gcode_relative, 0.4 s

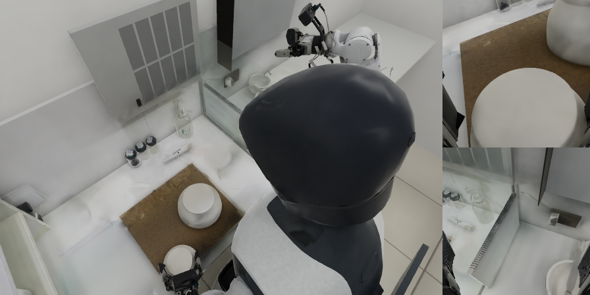R 454 -451 486, 90 37 -24, 38 -93 -1, 120. L 237 220 98, 94 -34 0, -33 -92 -21, 115. Camera 19 226 951, 43 -39 -81, -68 -74 0

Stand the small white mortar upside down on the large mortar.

T2 G91 G1 X0.2 Y0.6 Z0.0 A0.0 B0.0 C0.0 S110.9
